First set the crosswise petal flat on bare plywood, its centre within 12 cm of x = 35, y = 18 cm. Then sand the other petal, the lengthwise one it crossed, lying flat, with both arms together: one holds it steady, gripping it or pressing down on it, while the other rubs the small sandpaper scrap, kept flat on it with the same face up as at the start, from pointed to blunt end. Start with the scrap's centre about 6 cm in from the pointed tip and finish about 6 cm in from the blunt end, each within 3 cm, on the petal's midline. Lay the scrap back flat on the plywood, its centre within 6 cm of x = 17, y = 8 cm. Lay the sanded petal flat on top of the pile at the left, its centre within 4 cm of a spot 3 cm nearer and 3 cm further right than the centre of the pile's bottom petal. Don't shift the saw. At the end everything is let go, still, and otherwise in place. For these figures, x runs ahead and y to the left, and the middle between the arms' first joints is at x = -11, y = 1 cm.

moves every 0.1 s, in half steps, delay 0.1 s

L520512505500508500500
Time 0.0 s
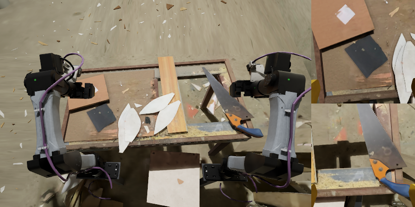C561 R591659351499588548600500500093 L416660353501589545600501497093

L540526509502518501500
L574550516494532499500
L597558519489542500500
L621568528488554501500
L636586535486562502500
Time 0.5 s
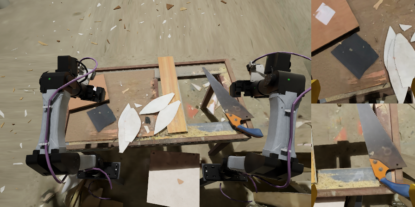C561 R591659351499588548600500500093 L429668355509592539598500479093

L645602539483566503500
L647604540485568504500
L648600541488570503500
L651598540486570502500
L655598537486572502500
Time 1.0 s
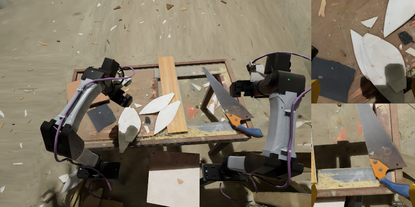C561 R591659351499588548600500500093 L457689361517597519580498439093

L658590538488572501500
L642580536494566499500
L623578529495558498500
L582580517495540498500
L555584509495528498500
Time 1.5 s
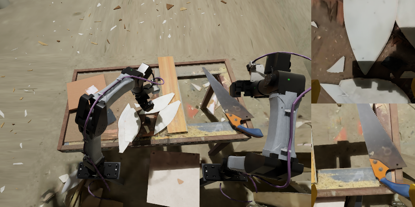C561 R591659351499588548600500500093 L483711367515599504550496413093

L531570503495518496500
L521562498496512494500
L511546490495508496500
L510532487493508497500
L510520487493506497500
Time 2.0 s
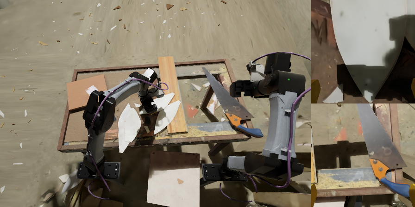C561 R591659351499588548600500500093 L487721370516599504543497410093

L509518484492506499500
L508518482490506498500
L506518481489506500500
L505518480489506500500
L505518480489506500500
L505518478489506500500
L505518480489506500500
L505518478489506500500
L505518478489506500500
L505518478489506500500
L505518478489506500500
L505518478489506500500
L505518480489506500500
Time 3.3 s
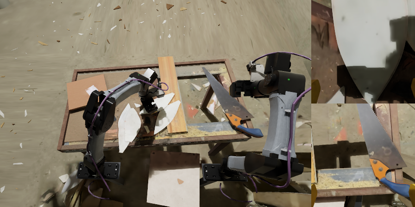C561 R591659351499588548600500500093 L488721370517598505542497409093

L501514483491504500500
L499508488493502501500
L499502493
L498502495
L498502495
L498500495
L498500495
L498500495
L498500495
L500506496
L502512495
L502516495
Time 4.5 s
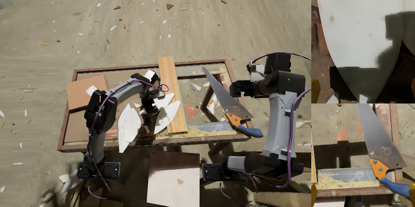C561 R591659351499588548600500500093 L489724369517598502540494409093

L504514495
L503516497
L503518499
L503522499
L502522501
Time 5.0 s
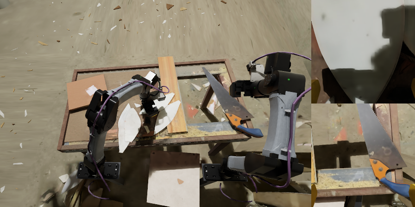C561 R591659351499588548600500500093 L489726368516599500540493409093

L502522501
L504520502
L504518502
L503518503
L504520502
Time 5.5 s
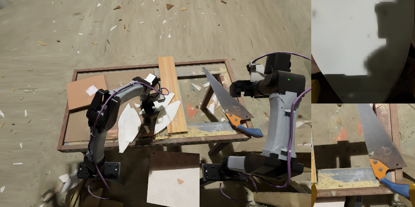C561 R591659351499588548600500500093 L489730368516599500540493409093

L504520502
L500500500
hold
L500498500
hold
L500498500500500500460
L500498500500500500460
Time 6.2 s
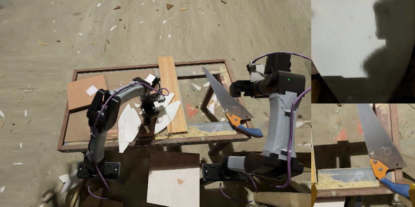C561 R591659351499588548600500500093 L489731368516599500540493409084

L500498500500500500460
L500498500500500500460
L500498500500500500460
L502498501500500500460
hold
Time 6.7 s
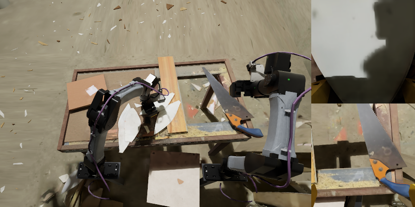C561 R591659351499588548600500500093 L489731368516599500540493409072

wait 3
L500478500
L502456501
L499420502
L500386504
L485386518502490501490
L467396529501480503490
L436432554501462507490
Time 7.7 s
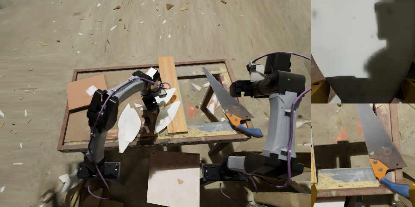C561 R591659351499588548600500500093 L491720371517599501540494409072

L408462582500444511490
L387492609498428514490
L377514622495420520490
L391536606495426522490
L405544584493436521490
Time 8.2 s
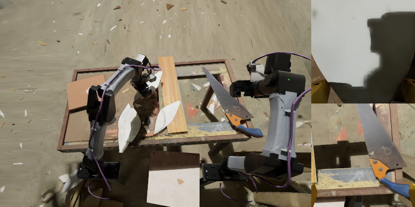C561 R591659351499588548600500500093 L477716390514599507568496426072

L434558545492454518490
L452568524493468515490
L468560508494480513490
L477552507500486511490
R480510500 L482534511503490508490
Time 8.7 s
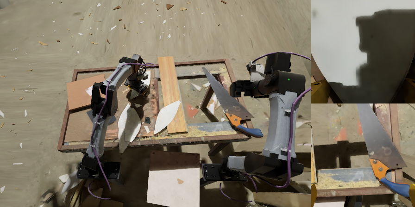C561 R591659351499588548600500500093 L469728398507600502582495442072

R458520501 L482520511505490509490
R423536500494500499494 L481510513506492507518
R399536500490502498494 L482508511503492508518
R377544501490506498492 L481506509503492508517
R367556504488510497495 L481506507503492508500
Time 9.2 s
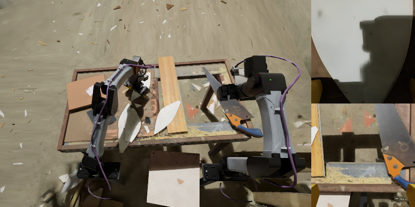C561 R576667350496592540600501507087 L469731398507600503582496443089

R361572507484514497492 L481484507503492508500
R358578513482518496494 L481464507503492508500
R357578515484520497491 L480426506504492506500
R354576513484518497494 L479394504506492507500
R352572512486518498492 L466394474506488505496
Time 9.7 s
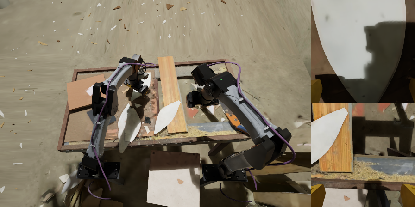C561 R544683349498597524599499511074 L469726400508600505582496443089

R346564516487516499494 L455406440505486504500
R343558517488514501491 L433422395511482500490
R340560514488512501494 L428418386529478493492
R341564507486510502492 L424420387545476487487
R341570498482508505494 L428424406557472482491
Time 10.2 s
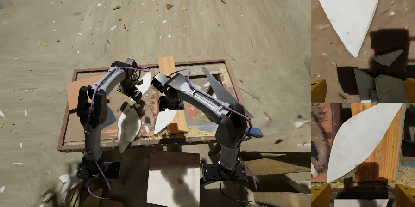C561 R512700351502599514600497508061 L460717377506600501584495446077

R361574492482506505494 L432434412559472481487
R388578485482504505500 L434444409557472480491
R435584479480504495500 L438448413552474482488
R460588482481504489500 L443450417548476482492
R480576486484504491500 L456460436541478483492
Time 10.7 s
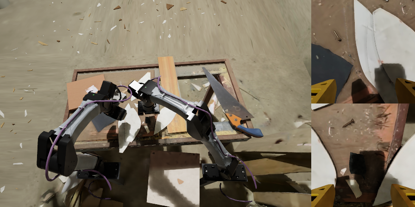C561 R486717353499600507600501508055 L446709350514595528590500456057

R494562484488504492500 L463472446533482486500
R501534483491502496500 L476494470522486490500
R500520485495502498500 L484512486514488493500
R499512487495502498500 L493512501509490495500
R499510487495500498500 L495500511511490494500
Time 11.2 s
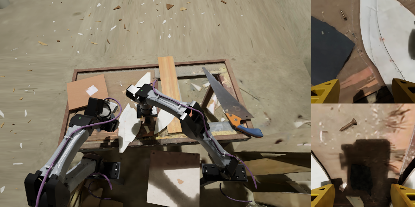C561 R484725353501600503600499507055 L441707339516590541592501461051

R502508486495500498500 L495484520514490493500
R502508486495500498500 L495484520514492493500
R502508486493500497500 L496484518513492495500
R502506486493500497500 L497484516513492495500
R502506486495500498500 L498484514512492497500
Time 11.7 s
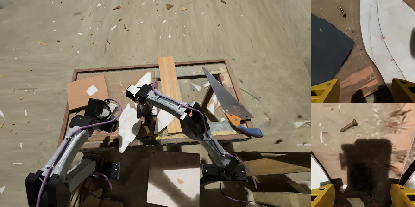C561 R484726353501600503600499506055 L440709338517590540593500462051

R502506486495500496500 L498484514512492497500
R502506486495500496500 L497484516512492497500
R502506486495500496500 L495486515512492497500
R502506486495500496500 L495484515512492497500
R502506486495500496500 L495484515512492497500
R504506486495500496500 L495484515512492497500
R505506489495500496500 L495486515512492497500
R508506493495500496500 L495484515512492497500
R508504493495500496500 L497484516512492497500
R508504493495500496500 L498486514512494497500
R508504493495500496500 L498484514512492497500
R508506493495500496500 L495484515512492497500
R508506493495500496500 L495484515512492497500
R507504494495500496500 L495484515512492497500
R508504493495500496500 L497486516512492497500
R507504494495500496500 L495484515512492497500
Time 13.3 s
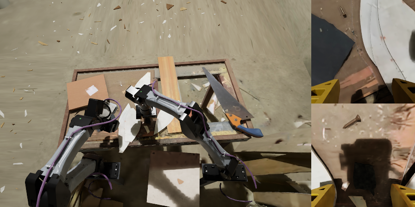C561 R483726352501600503600499507055 L440709338517590540593500462051

R507504494495500496500 L496486514512494497500
R507504494495500496500 L497488512510494498500
R507502494 L496488509510494498500
R507500494 L496490509510494498500
R506500496 L496490509510494498500
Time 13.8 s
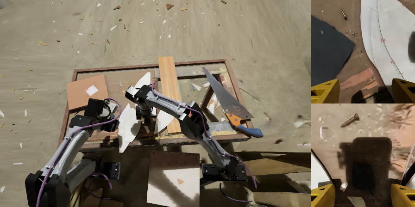C561 R484726351502600502600498507055 L440709339517589542593500463051

R505500498 L496490509510494498500
R503500497 L496490509510494498500
R503500497 L496490509510494498500
R503500497 L496492509507496499500
R503500497 L496494509504496500500
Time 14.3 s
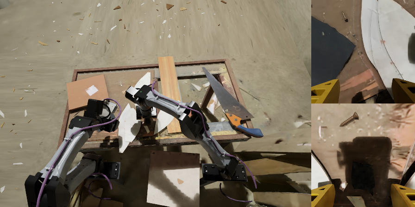C561 R484726351502600502600498507055 L440708339517588543593500463051

R503500497 L497494507504496500500
R505500498 L497494507504496500500
R503506499498502499500 L497494507504496500500
R498510499 L497494507504496500500
R497516501498504499500 L497494507504496500500
R496520500 L495494506504496500500
R495522502 L495496506
R495520502 L496496505
R494518504 L497496503
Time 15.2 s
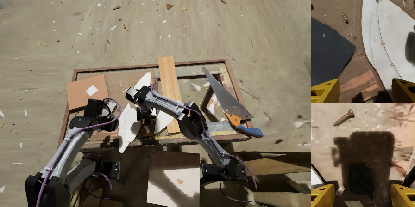C561 R484729351504600500600496505055 L441708340517588544593500464051

R494524504 L495498502
R495528502 L495498502
R495532502 L495498502
R494526504 L495498502
R492526503 L495498502
